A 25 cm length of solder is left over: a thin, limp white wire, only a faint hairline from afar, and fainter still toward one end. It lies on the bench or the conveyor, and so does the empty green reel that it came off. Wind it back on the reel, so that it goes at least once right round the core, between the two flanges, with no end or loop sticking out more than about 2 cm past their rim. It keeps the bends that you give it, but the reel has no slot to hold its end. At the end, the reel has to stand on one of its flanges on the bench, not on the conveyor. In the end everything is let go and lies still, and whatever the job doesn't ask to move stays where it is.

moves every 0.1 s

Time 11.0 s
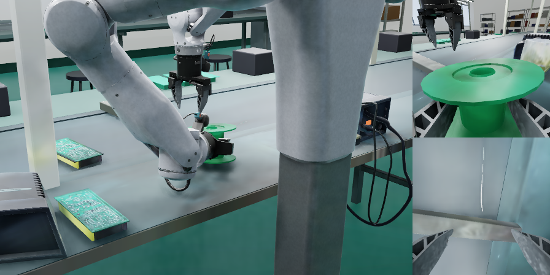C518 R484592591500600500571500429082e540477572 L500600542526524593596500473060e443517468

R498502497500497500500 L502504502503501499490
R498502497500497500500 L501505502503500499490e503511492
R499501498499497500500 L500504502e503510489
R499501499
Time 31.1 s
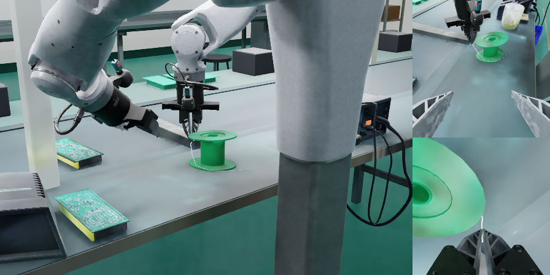C518 R487602555500600501400500509000e549501582 L463579499539567563585500447082e474494404

R503502502
R501502501
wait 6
R503500502496505500500
R507500503492511500500
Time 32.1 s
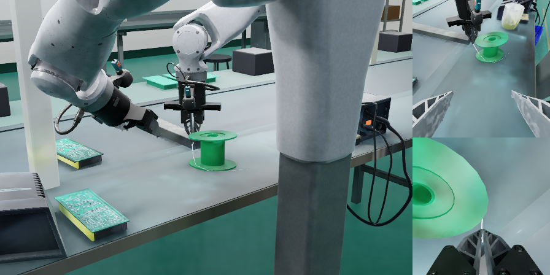C518 R488603556500600497401500515000e551502584 L463579499539567563585500447082e474494404

R510500505490515500500
R511500504489516499500
R512501502488516500500
R511501503489516501500
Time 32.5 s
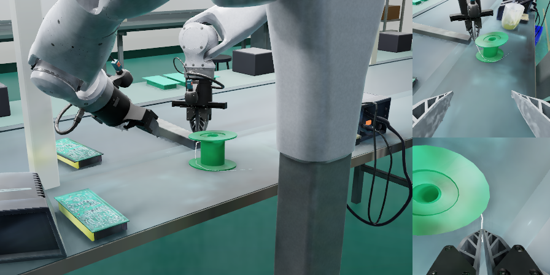C518 R492603556497598481407504536000e561506588 L463579499539567563585500447082e474494404

R512502502489517501500
R512501501489517501500
R513501500489516502500
R512501499489516502500
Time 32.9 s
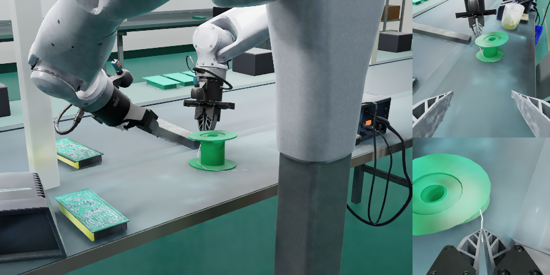C518 R496603556489594468417509556000e573511591 L463579499539567563585500447082e474494404

R512502498490517502500
R512502498490517503500
R513502497490517503500
R513503497490517503500
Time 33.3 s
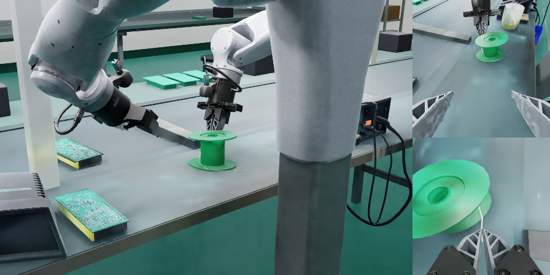C518 R500603555476588459433515572000e586516592 L463579499539567563585500447082e474494404

R512502495489517501500
R511502495489517500500
R510502494490516500500
R511503493489516500500
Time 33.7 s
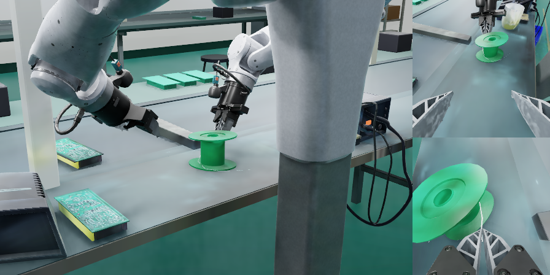C518 R503604554465582454449524583000e596520590 L463579499539567563585500447082e474494404

R510503493489516499500
R509503493490517499500
R508502491490517499500
R508502490490516499500
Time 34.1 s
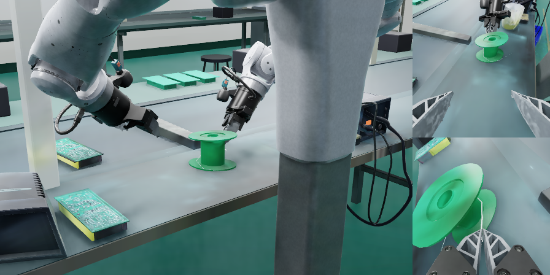C518 R506604551454575453473539588000e607524587 L463579499539567563585500447082e474494404

R506502490490516498500
R506502490490517498500
R505502490491517498500
R505502490491517497500
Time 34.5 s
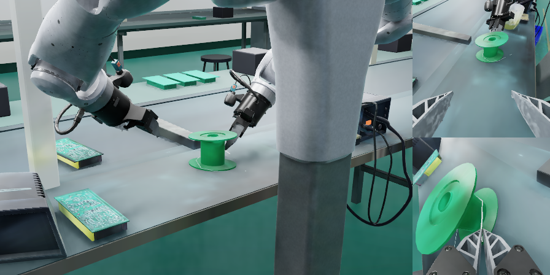C518 R507605547444570456497551586000e614526583 L463579499539567563585500447082e474494404

R503501490491517497500
R503501490491516498500
R503501490490516498500
R503502491490516498500
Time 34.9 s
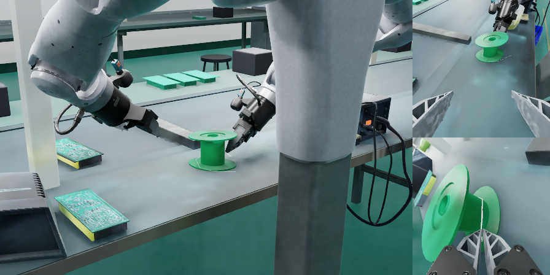C518 R508606544436567461519562576000e619528580 L463579499539567563585500447082e474494404

R502501491490516499500
R502501491489516500500
R502501490489516500500
R502502491490516499500
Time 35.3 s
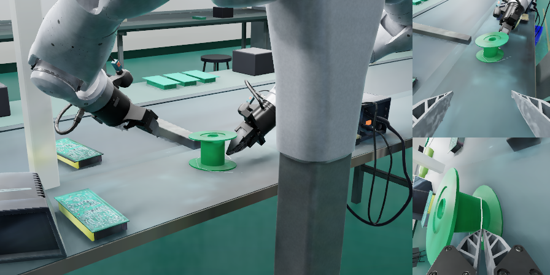C518 R509606542428562468536572559000e622530577 L463579499539567563585500447082e474494404

R502501491490516498500
R502500491489517498500
R502500490490516498500
R502501490492515498500
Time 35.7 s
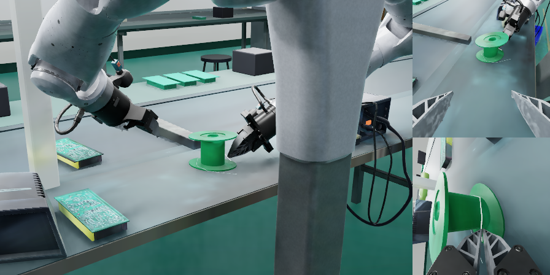C518 R509607539424561478550577539000e625532574 L463579499539567563585500447082e474494404

R500500493495510499500
R499499492496510500500
R499498493497514500500
R500499490497512500500
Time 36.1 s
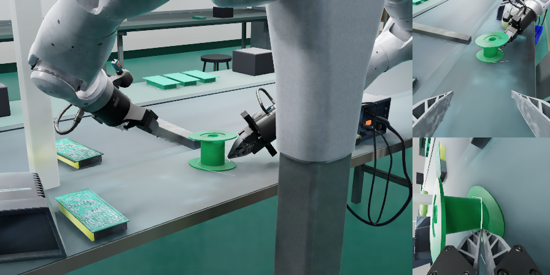C518 R509607538421560489556578526000e626534571 L463579499539567563585500447082e474494404

R500499489497509500500
R500500494499504500500
R499499495
R499499498
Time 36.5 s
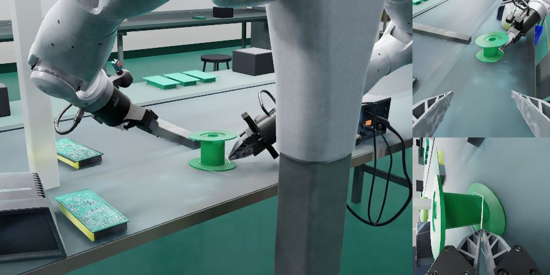C518 R509607536421560493558579521000e626536570 L463579499539567563585500447082e474494404

R499499498
hold
hold
hold
hold
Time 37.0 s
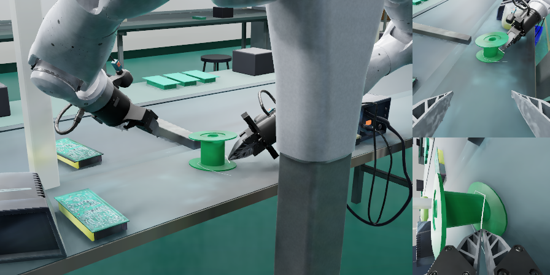C518 R509607535421560492558579521000e626536570 L463579499539567563585500447082e474494404

hold
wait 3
R500500500500501500514
R500500500500501500514
R500500500500500500510
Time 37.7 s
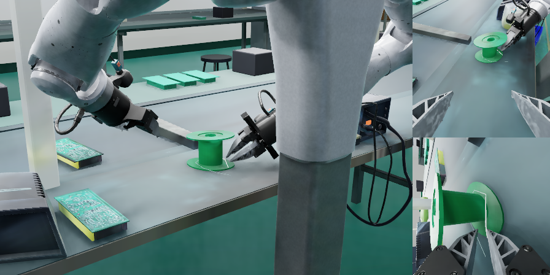C518 R509607536421560493558579521012e626536570 L463579499539567563585500447082e474494404

hold
hold
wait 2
R509493501500500498500
R518486502500500495500
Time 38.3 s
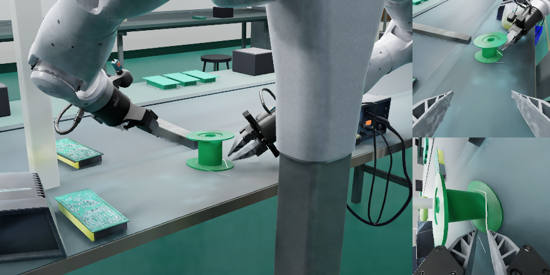C518 R510606535421561493559578521013e626535570 L463579499539567563585500447082e474494404

R522482501503498491500
R521481500506496488500
R510483495508493488500
R501488493510491489500
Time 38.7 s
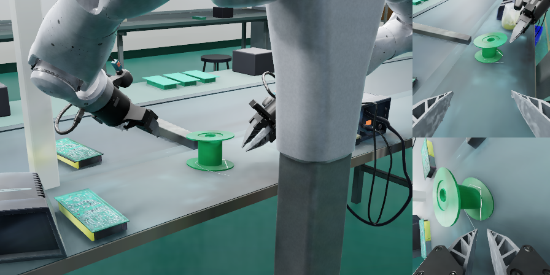C518 R519599535435576494570563532013e628530573 L463579499539567563585500447082e474494404

R495489490509489490500
R494489489508489490500
R493489489508489490500
R492489488508488490500
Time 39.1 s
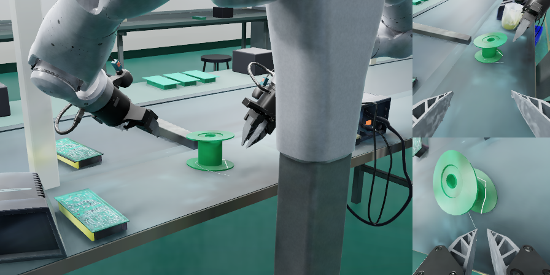C518 R518597531450586496574545550013e617535576 L463579499539567563585500447082e474494404

R492489488507487490500
R492489488507487489500
R492490490507487489500
R490490490506487490500
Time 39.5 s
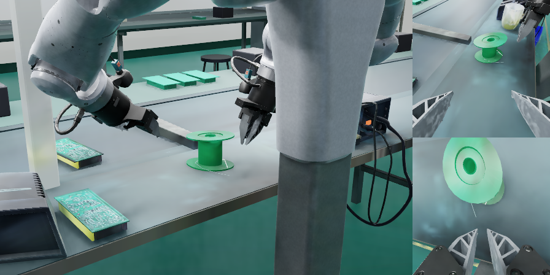C518 R518594527467594496569527567013e599539579 L463579499539567563585500447082e474494404

R491490491505487490500
R491490490505487490500
R492490491505487489500e436464520
R492491494506487489500e435454519
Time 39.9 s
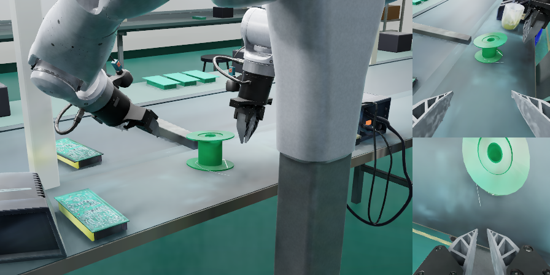C518 R517591521483598495560514579013e581535582 L463579499539567563585500447082e474494404

R490491498506487491500
R491492496504488491500
R494494496503491492500e466471500
R495495498502493494500e473473500
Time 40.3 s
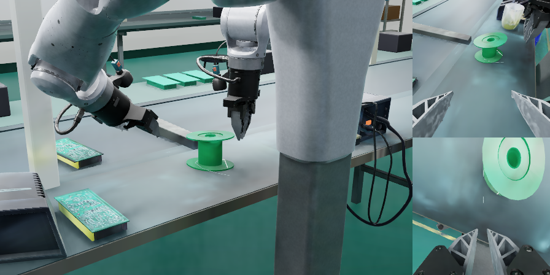C518 R515588519498600499547502588013e562522584 L463579499539567563585500447082e474494404

R497497501502496498500
R497499502
hold
hold
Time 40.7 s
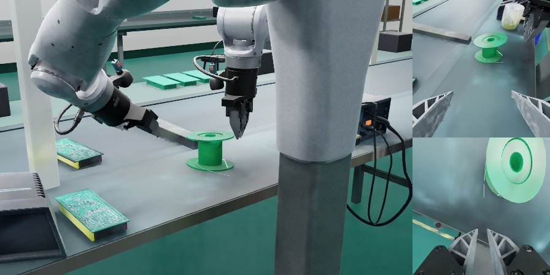C518 R514588519499600500545501589013e559519584 L463579499539567563585500447082e474494404

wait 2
R497506502501503501500
R494511503502506502500
R491519503503509504500e489493497
R487525503505512506500e484491495
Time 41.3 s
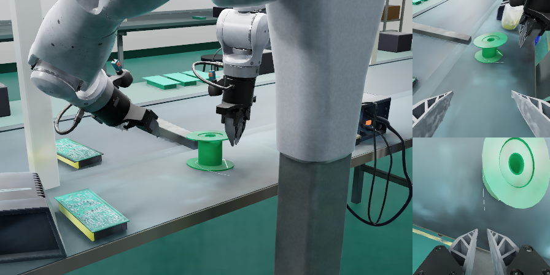C518 R511593520494600504555500584013e558518583 L463579499539567563585500447082e474494404

R488527507506510506500
R492526504504507504500
R497518502502504502500e490494496
R499515501501502501500e488488497
